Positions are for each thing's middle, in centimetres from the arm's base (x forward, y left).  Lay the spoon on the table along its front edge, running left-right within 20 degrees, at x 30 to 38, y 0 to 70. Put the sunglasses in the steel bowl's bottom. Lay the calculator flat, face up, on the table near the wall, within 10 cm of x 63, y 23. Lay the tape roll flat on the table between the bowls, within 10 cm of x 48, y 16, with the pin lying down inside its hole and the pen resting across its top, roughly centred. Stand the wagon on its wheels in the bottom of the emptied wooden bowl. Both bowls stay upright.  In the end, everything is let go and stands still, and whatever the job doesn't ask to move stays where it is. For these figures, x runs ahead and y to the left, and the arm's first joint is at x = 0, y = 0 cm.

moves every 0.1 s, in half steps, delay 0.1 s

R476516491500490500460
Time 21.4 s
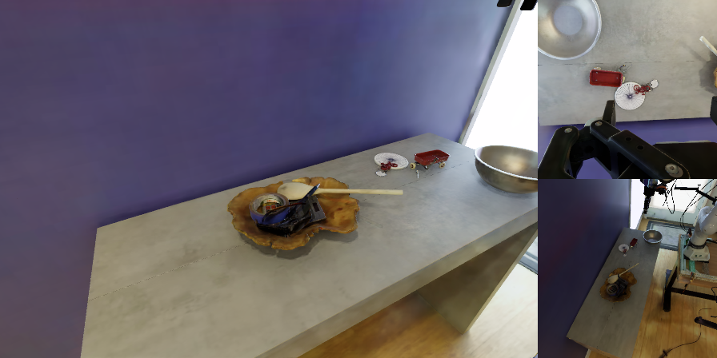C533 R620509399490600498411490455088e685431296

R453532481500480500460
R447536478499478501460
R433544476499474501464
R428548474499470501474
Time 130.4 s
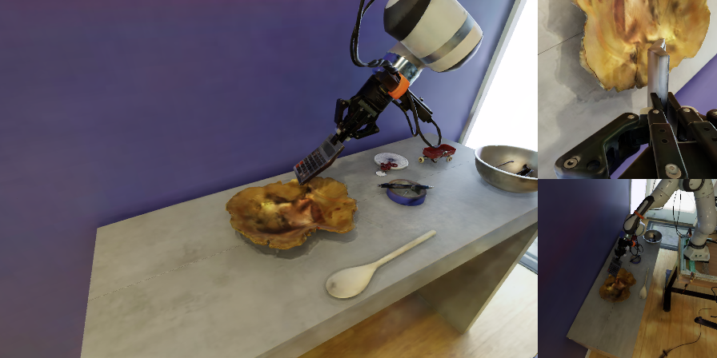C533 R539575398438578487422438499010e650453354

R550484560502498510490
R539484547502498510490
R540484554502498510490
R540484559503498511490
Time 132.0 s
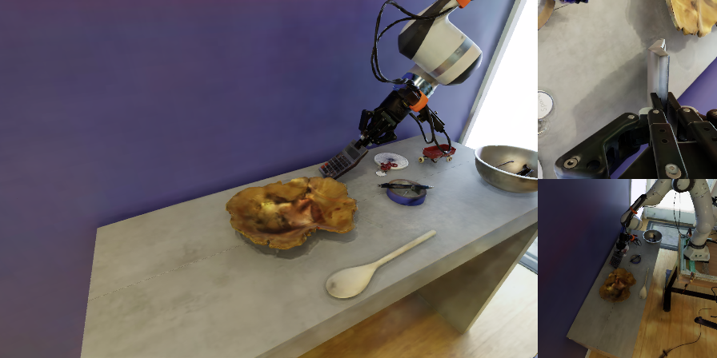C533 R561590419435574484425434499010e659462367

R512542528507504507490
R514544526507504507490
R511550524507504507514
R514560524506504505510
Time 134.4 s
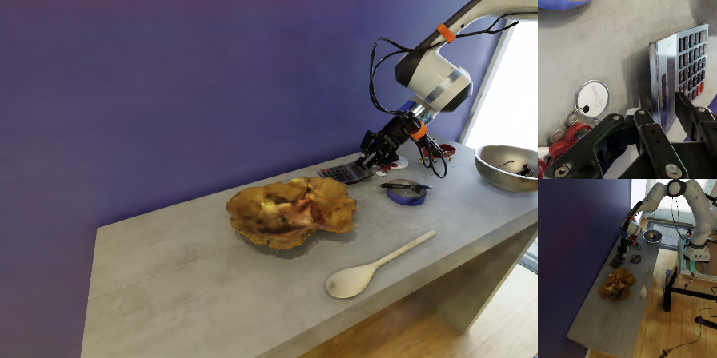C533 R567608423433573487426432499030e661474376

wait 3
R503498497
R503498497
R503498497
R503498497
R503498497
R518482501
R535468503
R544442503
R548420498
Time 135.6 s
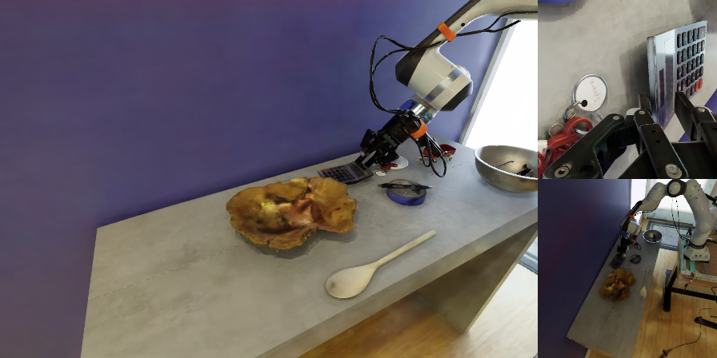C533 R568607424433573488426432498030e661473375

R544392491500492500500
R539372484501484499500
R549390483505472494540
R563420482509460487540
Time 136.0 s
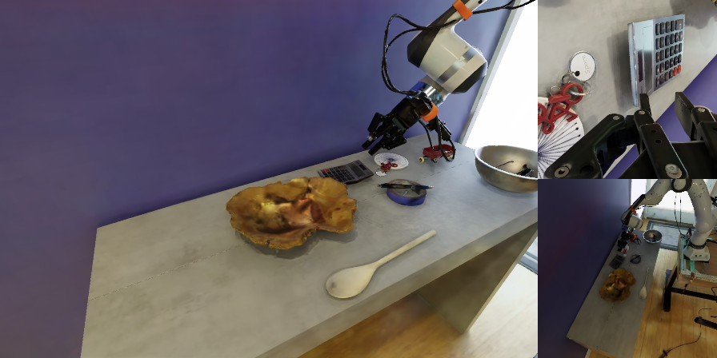C533 R572593428432573489428431493031e665464371

R577458482511454483538
R582484486512452481528
R582498488513450483519
R579502491515448484509
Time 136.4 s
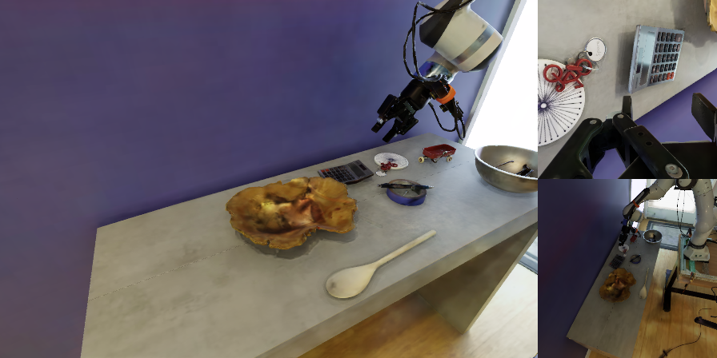C533 R580586428439577483427437473065e666457365

R576502494516448485500
R574498500518446484500
R574496503518446484500
R572494504518446484500
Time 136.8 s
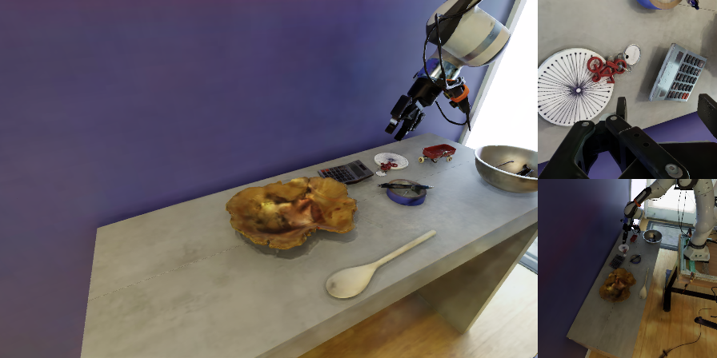C533 R590587429449583478433446450070e667456364

R572494504518446484500
R574496506518446484500
R574496506518446484500
R575496507519446482500
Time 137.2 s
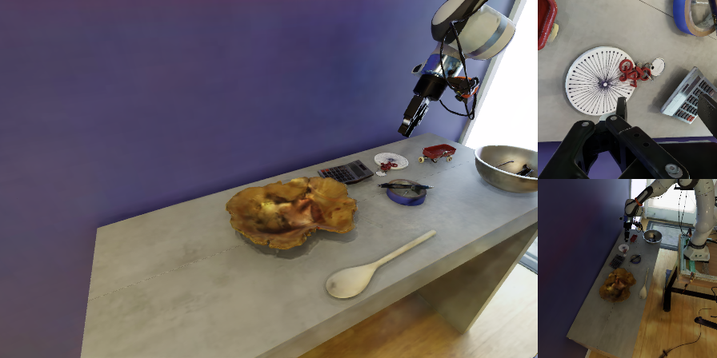C533 R599587431460588477445456429070e668455363

R575496507519446482500
R577496506519446482500
R578494504519446482500
R579494503518446481500
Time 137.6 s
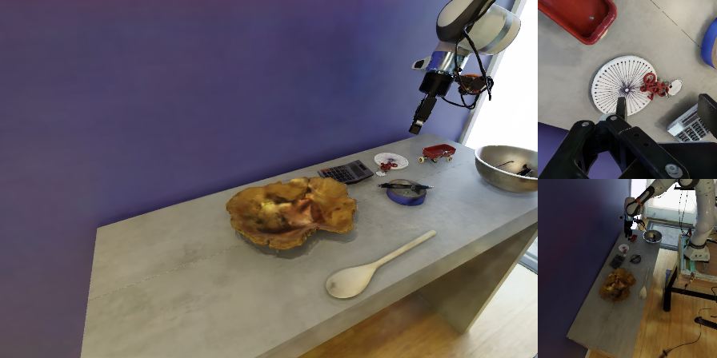C533 R607587433470593479462468413070e669454362

R582496500518446481500
R583496498519446479500
R583496498519446479500
R582494500521446481500
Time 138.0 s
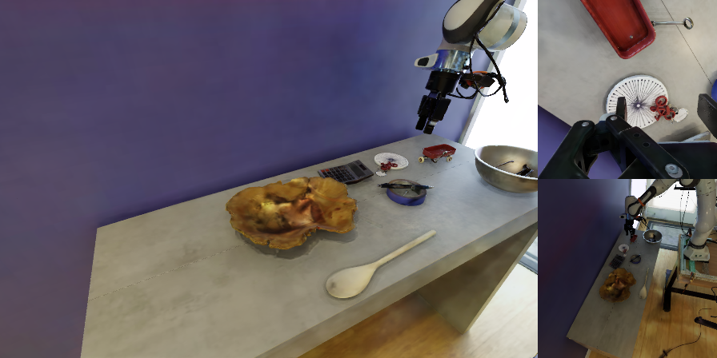C533 R616587436481596482484479404070e669452361

R581494504523448481500
R579496506525448482500
R579502506523450484500
R572506504522454485500
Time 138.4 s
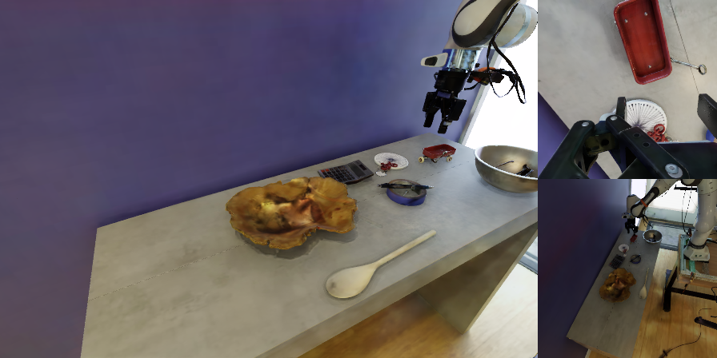C533 R626587437491599489507490401070e670450358

R564506502518462487500
R550512500514472488500
R538514497510480490500
R530516497507486493500
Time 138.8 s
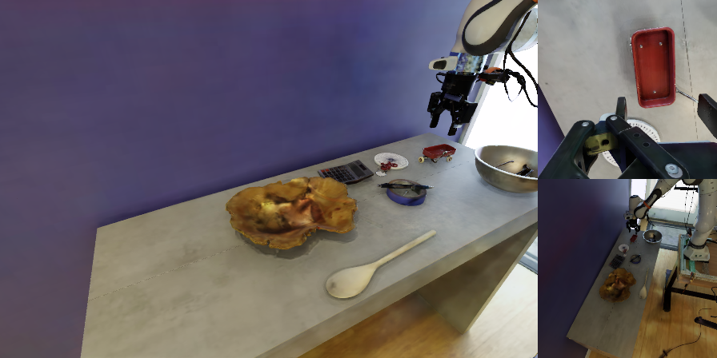C533 R632589438496600496523497403070e670449357

R525518499507488493500
R524518501505490494500
R523522502505490494500
R523524502505490494500
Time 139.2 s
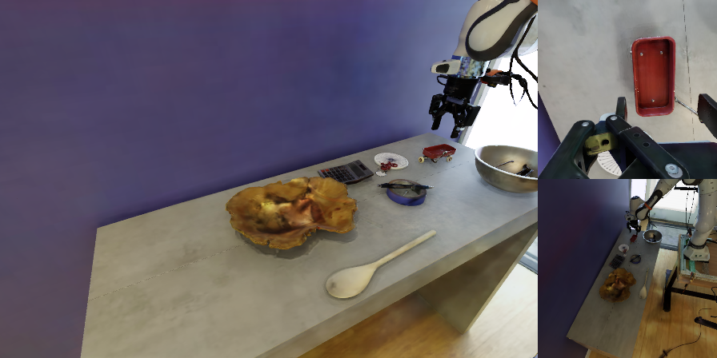C533 R634591438497600498527499404070e671449357

R520520502504492493500
R517516502503492494500
R513512504503494494500
R510508504503494494500
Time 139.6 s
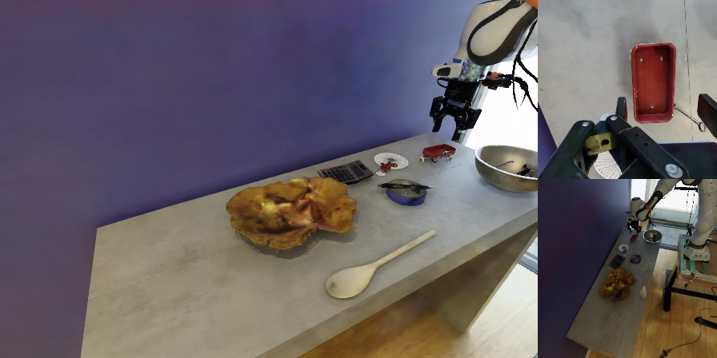C533 R635592438498600498529499404070e671450358

R512508505503496494500
R510508504503496494500
R509506503
R504506501
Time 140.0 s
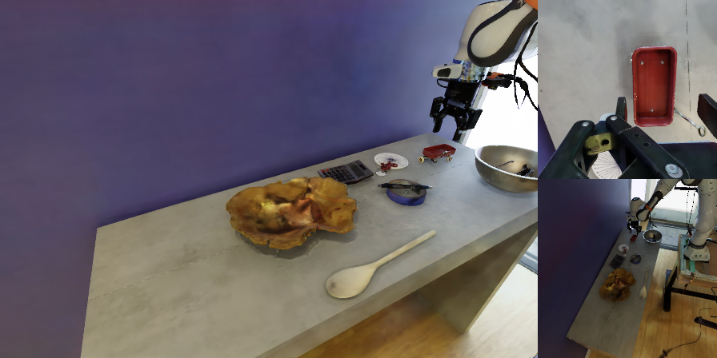C533 R636593438499600499531499405070e671450358

hold
hold
hold
hold
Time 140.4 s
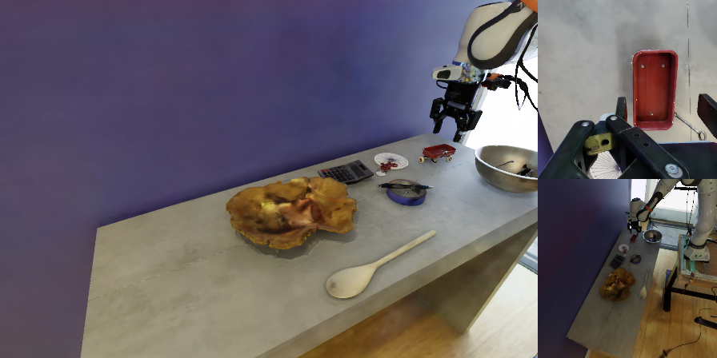C533 R636594438500600500532499405070e670450358

hold
hold
hold
R500522503
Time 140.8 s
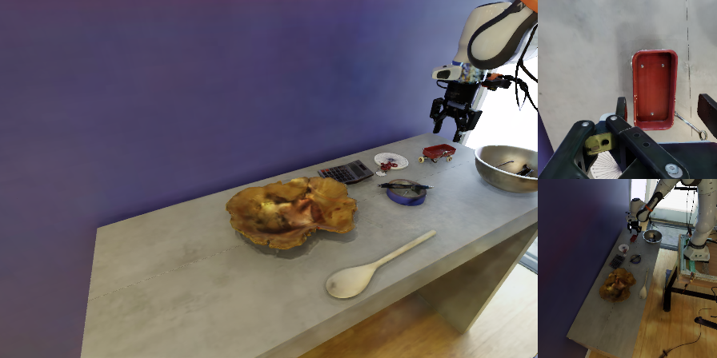C533 R636594438500600500531500405070e670450358

R499546504
R500554503
R499556501499502501500
R499546504
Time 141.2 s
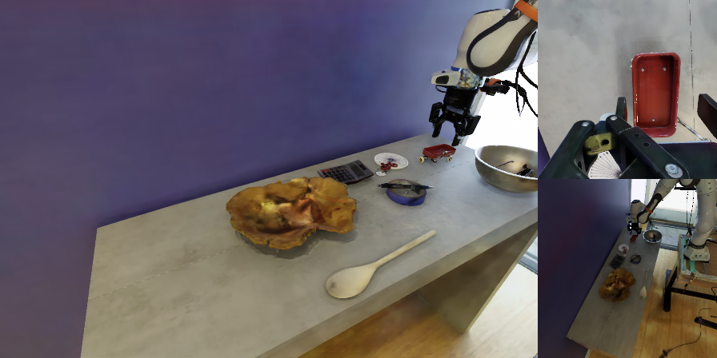C533 R637598438501600500531500405070e670452360

R499538507
R497532509
R496530510
R496522510
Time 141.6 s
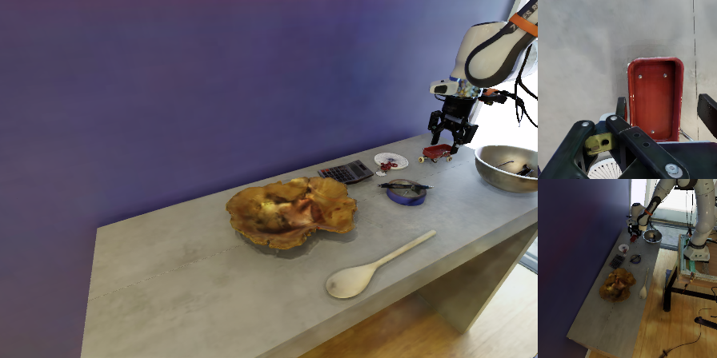C533 R637604437500600499530499405070e669455363

R496514510
R498508511
R498502511
R499502510500500500460
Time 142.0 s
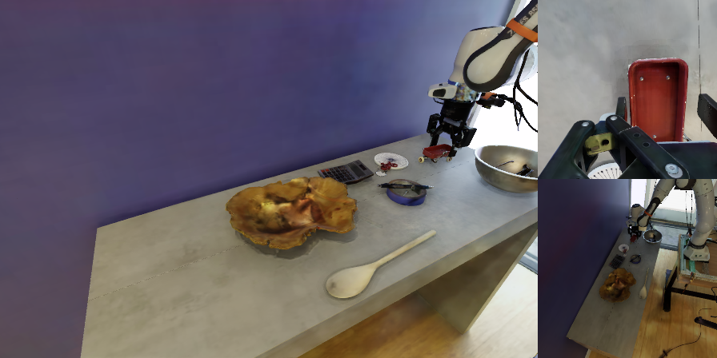C533 R637606437500600500530500405070e669457365

R499502504500500500460
R500502500500500500460
R500502497500498500460
R500502497500500500460
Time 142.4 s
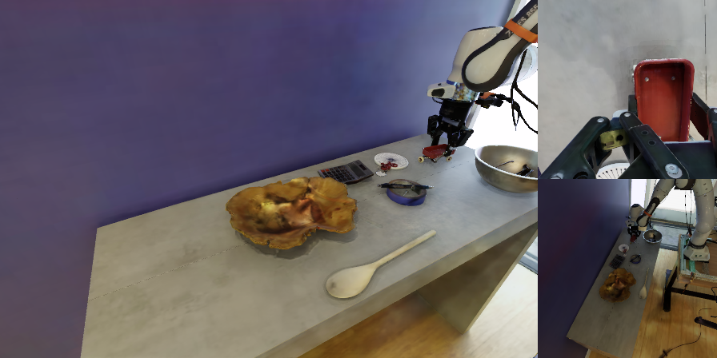C533 R636606439500600500530500405051e669457365

R500502497500500500460
R500478497500500500460
R500456497
R500438497
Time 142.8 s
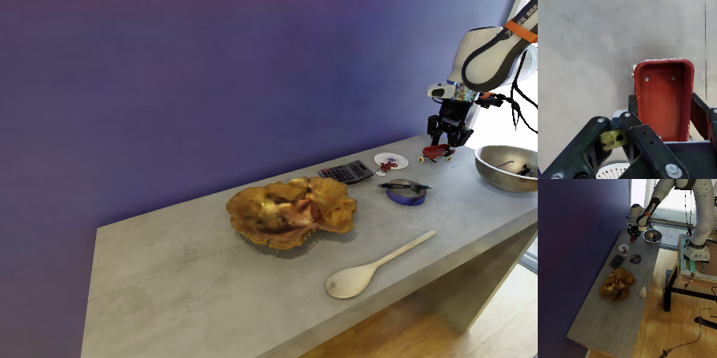C533 R636606439500600500530500405051e669457365

R501424496
R502432489
R502448483
R503466479
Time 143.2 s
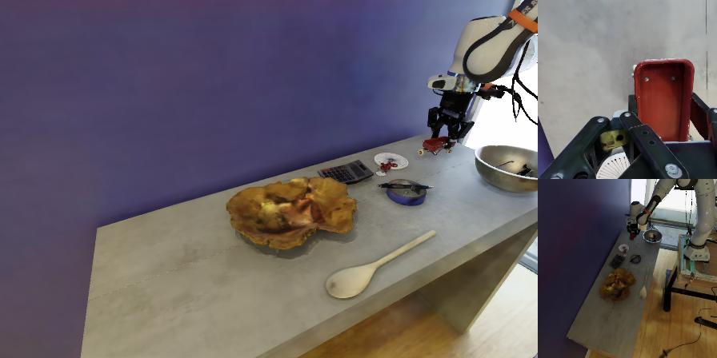C533 R636600441500600502531502405051e669454363

R503478476493500502490
R505484474493500502490
R503484479
R502484486
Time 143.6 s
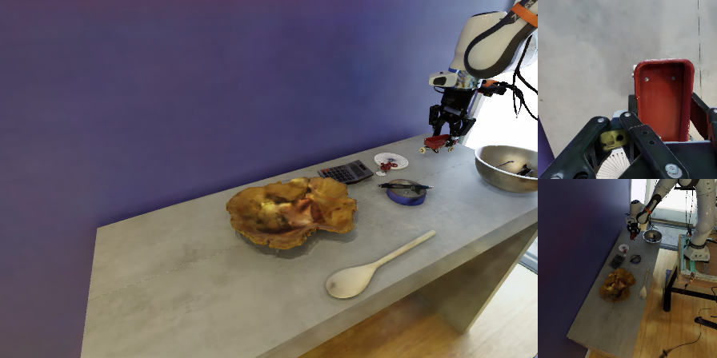C533 R636598440501600501530500405051e670453361

R501488493
R501494499
hold
R500504503
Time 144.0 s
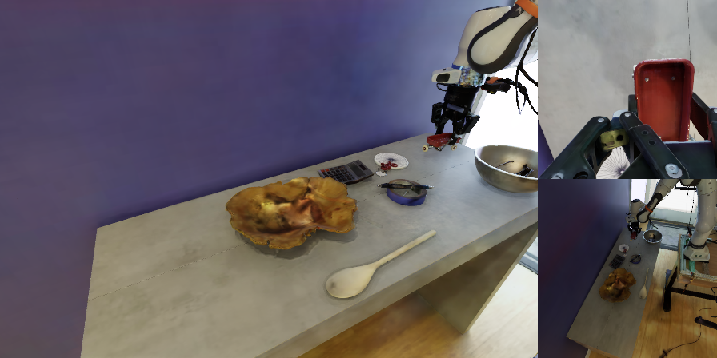C533 R637596438500600500530500405051e670451359

R500506503
R497504503
R499504504
R499504504
R499504504
R499504504
R499504504
R492472500
R484438496
R460430485
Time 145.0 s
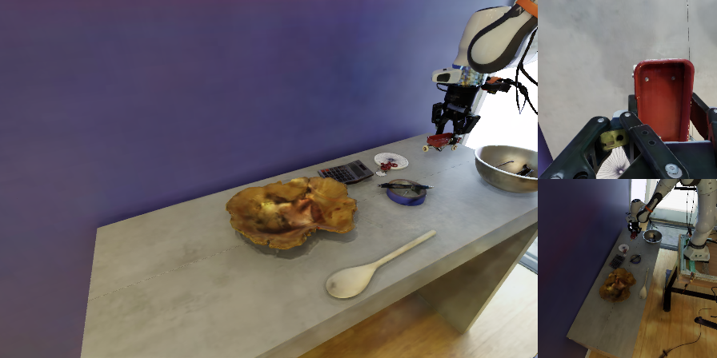C533 R636595438500600499531500405051e670451359

R441430470
R428440457
R420462448
R419478441500506497490
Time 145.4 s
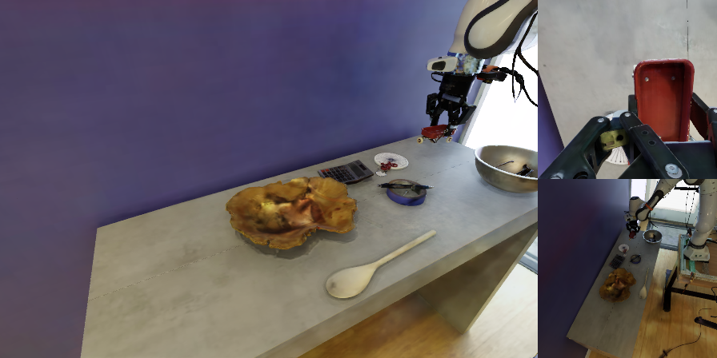C533 R627587436499600500533500406051e669447354

R420488439500508497490
R444490454500508497490
R445490457501508496490
R442488457503508497490
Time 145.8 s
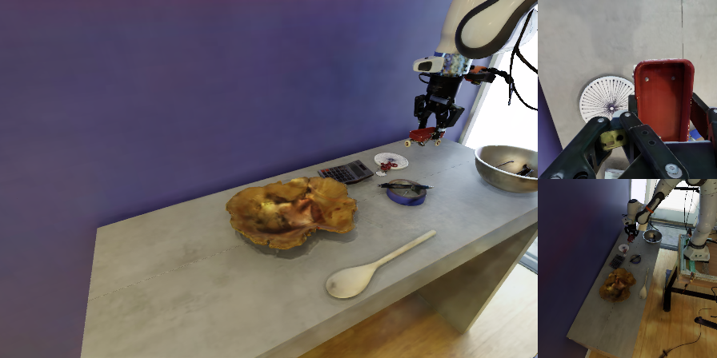C533 R615586428498600499533499406051e665446352

R432488453503508497490
R446488461503506497490
R445490460504506496490
R442490460504506496490
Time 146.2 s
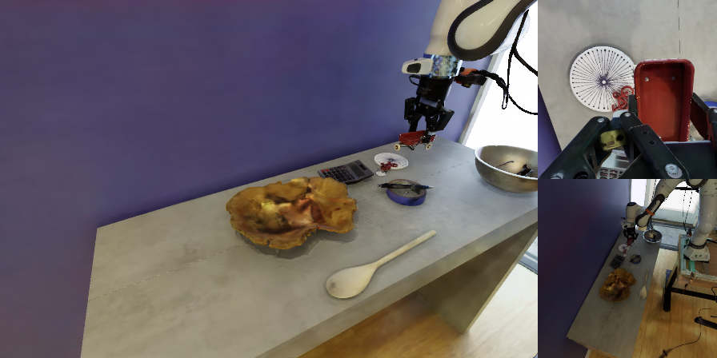C533 R605586422498600498533499405051e662446351

R432490456504506496490
R448490465504506496490
R444490467504506496490
R439492468504506496490
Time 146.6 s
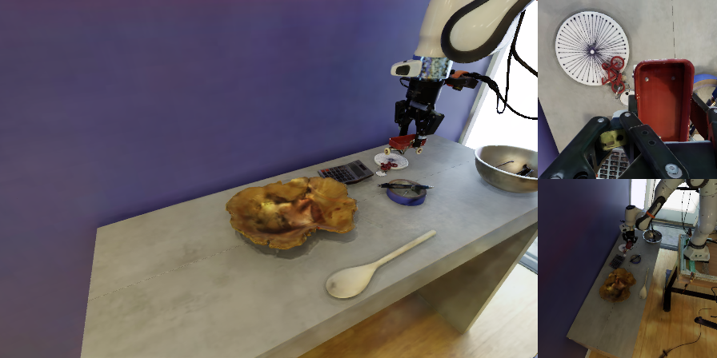C533 R595586416497600498532499405051e658446350

R428492466505506494490
R443494477505504494490
R437496474505504494490
R433498476503504494490
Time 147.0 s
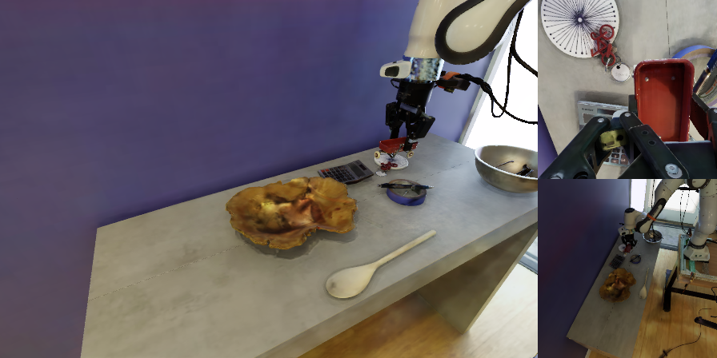C533 R586585409497600498532499405051e655447348

R423500472503504494490
R438502481504504496490
R433502478504504496490
R431504477505506494490
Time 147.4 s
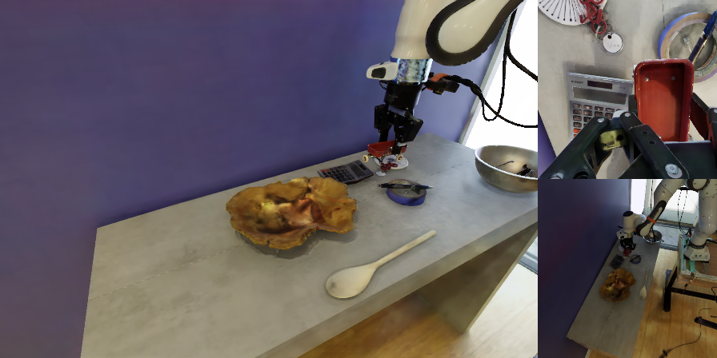C533 R576584404497600498532499405051e651448348

R420502472505506494490
R436502481505506494490
R431502477504504496490
R430504479504504496490
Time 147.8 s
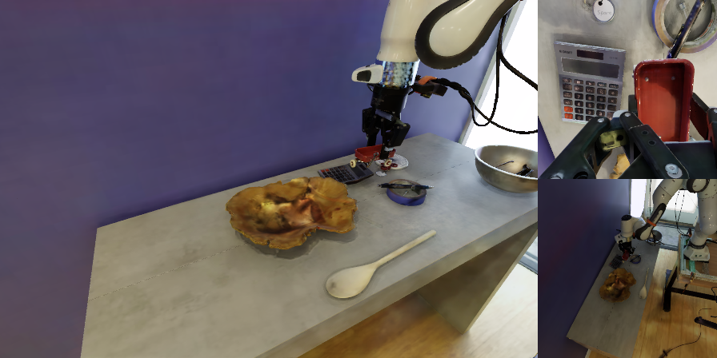C533 R566584398498600498532499405051e647449347

R420504475504504496490
R434504483505506494490
R430504479505506494490
R426504477505506494490
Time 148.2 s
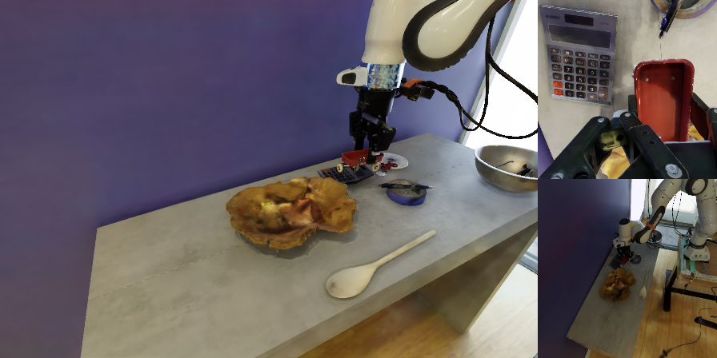C533 R556584393498600497532498405051e643452347

R418504473505504494490
R434504483507504495490
R430506481507504495490
R426506480507506495490
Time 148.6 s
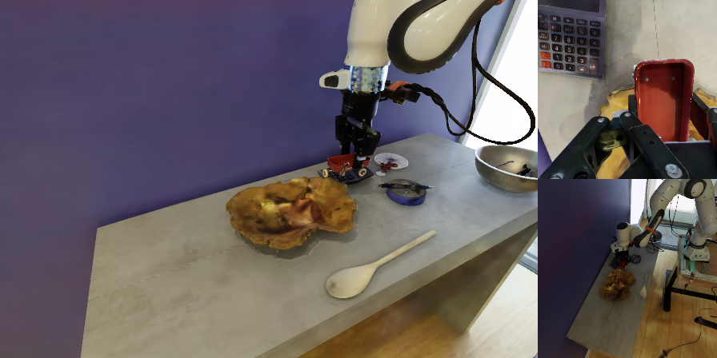C533 R546584387498600497532498405051e638455347

R417506475507506495490
R433506484507506495490
R430506481507506495490
R426508480507506495490
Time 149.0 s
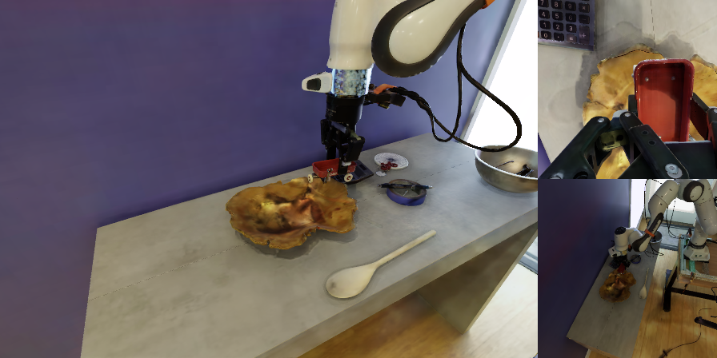C533 R536584381498600497532498405051e633458346

R416506476507506495490
R432508486507506495490
R427508482507506495490
R424510482507506495490
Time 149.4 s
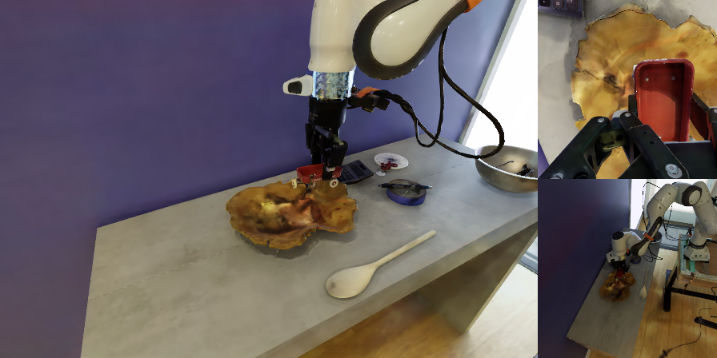C533 R526584376498600496531497405051e627462345

R414510478510506495490
R430510487510506495490
R440536491510506495490
R452556499510506495490
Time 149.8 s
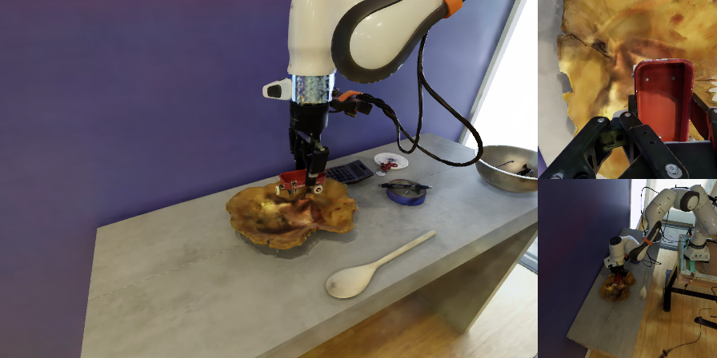C533 R516584370498600496531496405051e622468344

R459568506510506495490
R465564508510506495490
R472558512511506497490
R479548516510506498490
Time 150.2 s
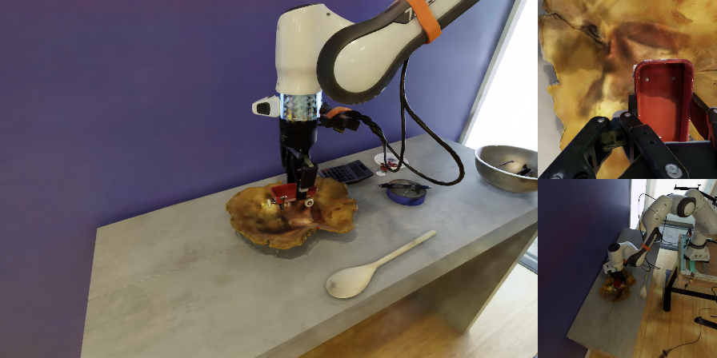C533 R512591367499600495531495405051e617474344

R485542519511506500490
R487536520511506500490
R488532519511504500490
R485524516513504501490
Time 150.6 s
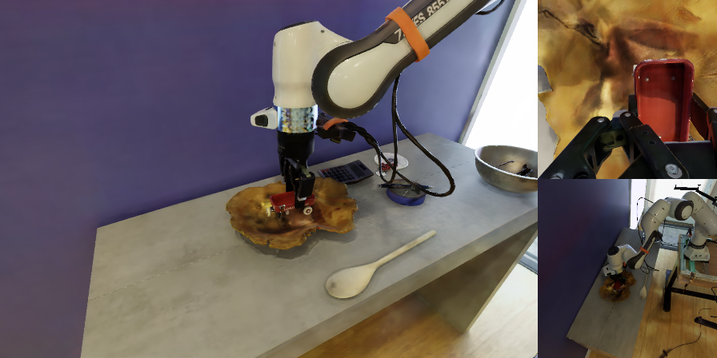C533 R511597368500600494531494405051e615478345

R485524516513504501490
R484524515513504501490
R485528516513504501490
R484526518513504501490
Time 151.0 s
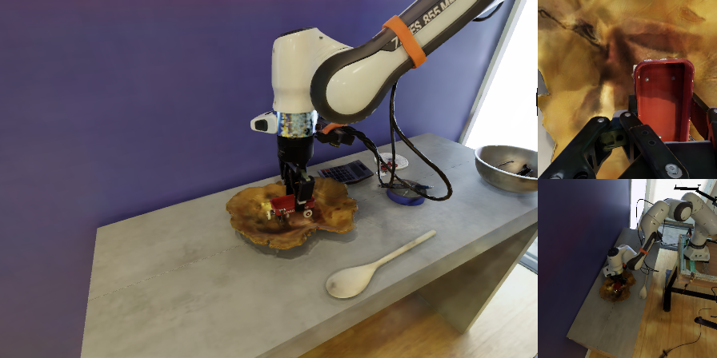C533 R512599368501600494531494405051e615480345

R484520518511506502490
R484516518513506504490
R485512516513506504490
R486510515511504502490
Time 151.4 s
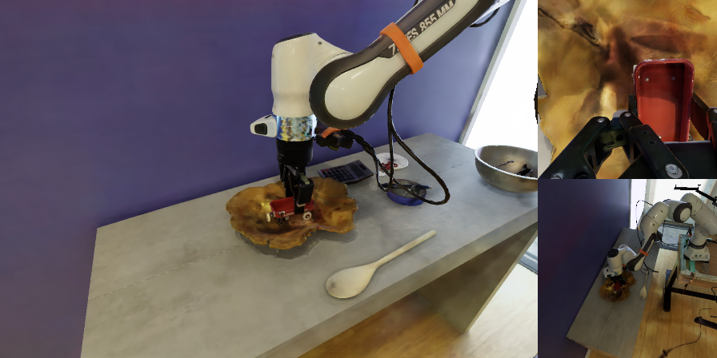C533 R511600368501600494531494405051e614481345

R489510515513504501490
R490510510510504501490
R492508506507504501521
R494504503503502500521
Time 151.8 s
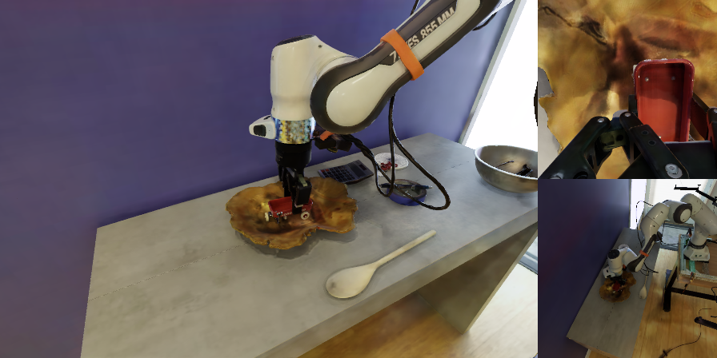C533 R510601369500600499530499404051e613481344

R499500504500500500521
R500498506500500500515
R503500503500500500506
R503502500
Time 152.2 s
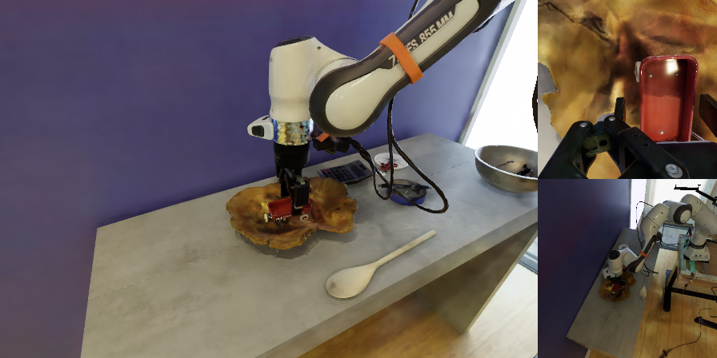C533 R509601370500600500529500404072e613482344

R504502498
R503502497
R503500497
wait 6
R503468497
R503436497
R506396497
R511362497
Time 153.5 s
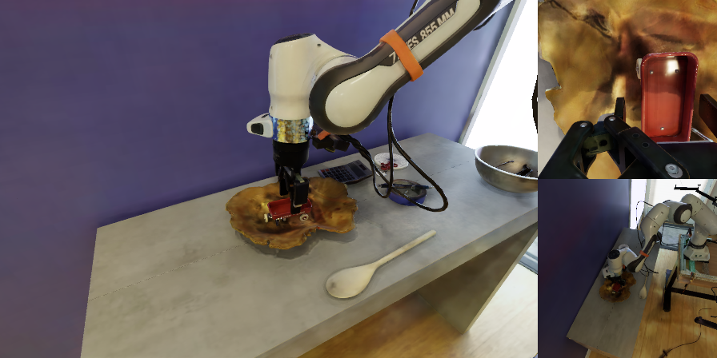C533 R508599370498600501529501404072e613481344

R518364495
R525376491497500494500
R526422486494500495500
R526460483493500493500
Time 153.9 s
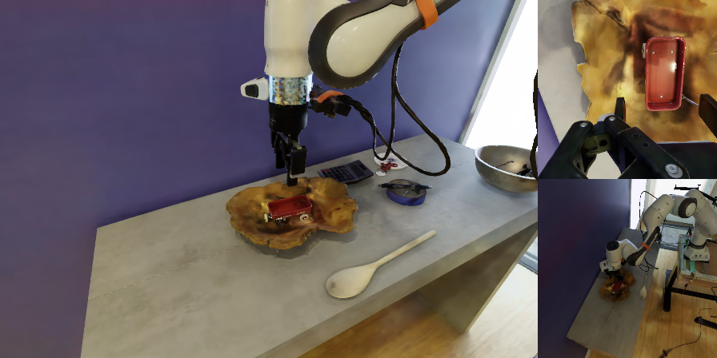C533 R507581371498600503529504404072e617473342

R523488484491500495500
R521498484491500495500
R519498485493500496500
R516494485491500497500
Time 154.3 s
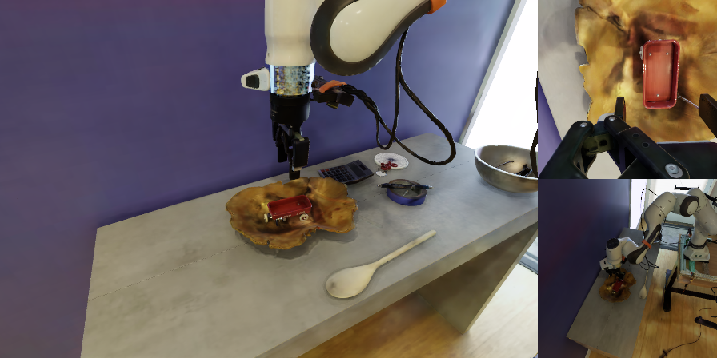C533 R508578371499600503529503404072e618471341

R514492488494500497500
R511490494
R508490497
R504494498
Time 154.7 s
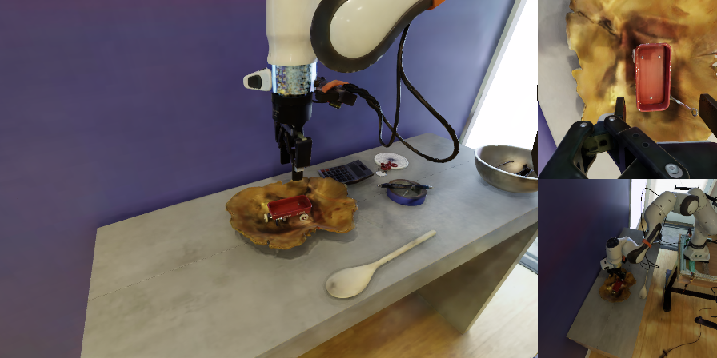C533 R509578370500600500528500404072e618470341

hold
hold
hold
hold
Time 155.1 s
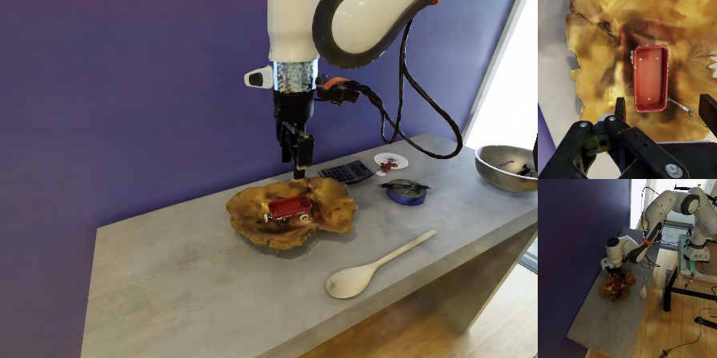C533 R510577369500600500529500404072e619469341

hold
R496502502
R496502502
R496502502
